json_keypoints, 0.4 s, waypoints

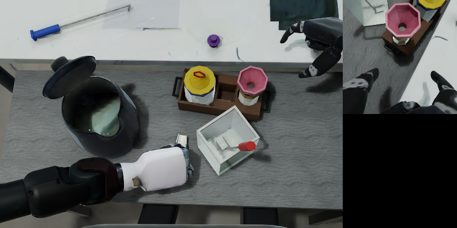R 519 -169 75, -19 40 -90, 89 46 2, 72, tips -1 87 171, -5 175 179, -10 98 117, -31 99 119, -48 100 120. L 333 68 -62, 57 -9 -82, -14 -99 1, 34, tips -8 109 159, -6 167 167, 8 110 110, 33 113 109, 41 115 111. Camera 148 -3 849, 31 9 -95, 5 -100 -8
{"right": {"points": [541.6, -217.0, 182.6, 478.2, -189.7, 74.1, 560.2, -147.3, 76.1], "thumb": [-0.9, 87.4, 170.5], "index": [-5.1, 175.1, 179.2], "middle": [-9.7, 97.9, 117.1], "ring": [-30.7, 99.1, 119.1], "little": [-47.8, 100.4, 120.4]}, "left": {"points": [265.4, 78.8, 36.6, 329.5, 41.2, -61.4, 337.2, 94.6, -62.0], "thumb": [-7.5, 108.7, 158.5], "index": [-6.4, 167.5, 167.3], "middle": [7.8, 109.7, 109.9], "ring": [32.6, 112.7, 109.3], "little": [41.3, 114.6, 111.1]}}

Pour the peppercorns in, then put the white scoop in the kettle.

{"right": {"points": [541.2, -216.4, 182.1, 474.0, -191.4, 74.1, 561.4, -146.6, 74.6], "thumb": [-0.8, 88.0, 170.4], "index": [-5.1, 174.8, 179.3]}, "left": {"points": [265.9, 78.5, 20.8, 329.9, 40.1, -76.6, 337.2, 90.8, -78.3], "thumb": [-7.5, 109.6, 158.3], "index": [-6.4, 167.8, 167.3], "middle": [7.8, 109.7, 109.8]}}
